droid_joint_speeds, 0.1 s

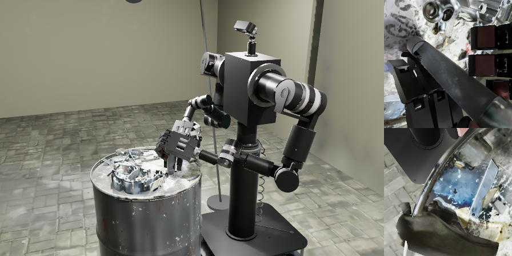R joints 107 -105 -114 -104 -159 -68 151, 335 -57 48, -38 70 -61, 83 -2 -55, 117, tips -36 85 167, 66 209 226, 67 235 199, 62 256 169. L joints 69 85 125 90 113 -9 17, 473 57 164, -4 -95 31, -93 15 32, 28, tips -23 -98 158, -22 -146 161, -40 -142 118, -40 -161 92. Camera 947 1677 872, -32 -88 -34, -94 34 0

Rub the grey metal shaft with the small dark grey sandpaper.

[-0.02, -0.02, -0.02, 0.01, -0.02, 0.02, 0.00, 0.00, 0.000, 0.000, 0.000, 0.000, 0.000, 0.000, 0.000, 0.000, 0.000, 0.000, 0.000, 0.000, 0.01, 0.01, 0.00, 0.00, 0.01, 0.00, 0.01, 0.78, 0.000, 0.000, 0.000, 0.000, 0.000, 0.000, 0.000, 0.000, 0.000, 0.000, 0.000, 0.000]
